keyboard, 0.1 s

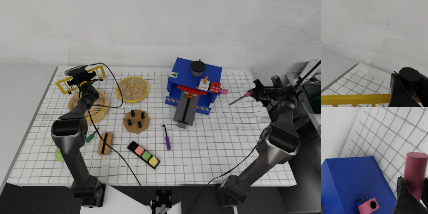R 499 712 566, -15 75 65, 48 63 -61, 20. L -423 673 665, -53 12 84, 85 0 53, 22. Camera 910, 2 84 55, 100 -2 0

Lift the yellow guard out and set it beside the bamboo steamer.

R> x20 L> a24 f13 w5 q2 x22
